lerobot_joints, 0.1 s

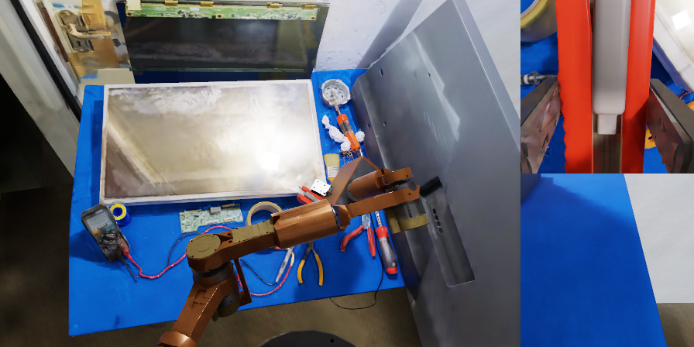R joints 76 -92 -69 -115 23 30 -8, 418 -466 95, 92 -2 -38, -1 -100 2, 84. L joints 15 113 -29 -60 -41 109 -129, 438 -28 111, 19 20 -96, 73 -68 0, 33. Camera 184 242 977, 37 -16 -92, -19 -98 9
{"right_j1.pos": 75.9, "right_j2.pos": -91.8, "right_j3.pos": -69.1, "right_j4.pos": -115.0, "right_j5.pos": 23.4, "right_j6.pos": 29.6, "right_j7.pos": -8.0, "right_grip.pos": 100, "left_j1.pos": 15.4, "left_j2.pos": 112.8, "left_j3.pos": -28.9, "left_j4.pos": -60.5, "left_j5.pos": -41.2, "left_j6.pos": 108.9, "left_j7.pos": -129.5, "left_grip.pos": 40}

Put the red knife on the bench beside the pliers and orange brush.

{"right_j1.pos": 75.9, "right_j2.pos": -91.8, "right_j3.pos": -69.1, "right_j4.pos": -115.0, "right_j5.pos": 23.4, "right_j6.pos": 29.6, "right_j7.pos": -8.0, "right_grip.pos": 100, "left_j1.pos": 15.3, "left_j2.pos": 113.8, "left_j3.pos": -29.5, "left_j4.pos": -58.3, "left_j5.pos": -41.9, "left_j6.pos": 107.1, "left_j7.pos": -129.4, "left_grip.pos": 33}
